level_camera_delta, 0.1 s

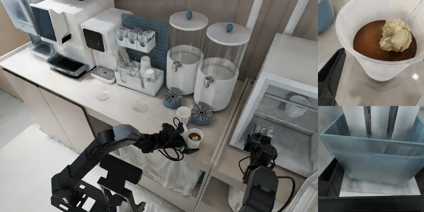R 449 791 520, 40 25 88, 91 0 -41, 79. L 158 845 547, 90 35 26, 28 -1 -96, 94. Camera 880, -1 73 68, 100 1 0

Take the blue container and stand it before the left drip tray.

R493472471501499500493 L463483491501500499501
